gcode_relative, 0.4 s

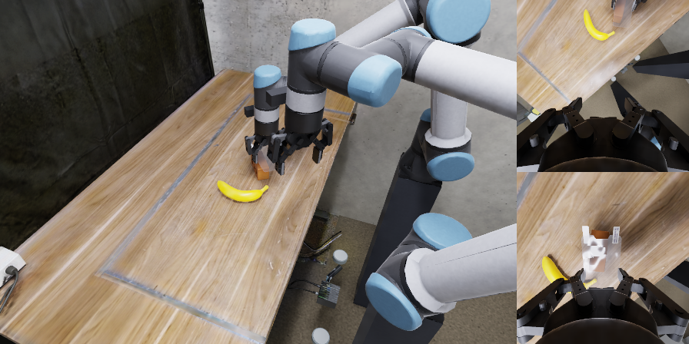R 497 -8 90, -1 0 -100, -73 -68 1, 66. L 326 248 304, 0 0 -100, -67 -74 0, 85. Camera 191 826 790, 28 -70 -65, -93 -37 0

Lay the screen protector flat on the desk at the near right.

T1 G91 G1 X0.2 Y-0.1 Z0.3 A0.0 B0.0 C0.0 S51.0
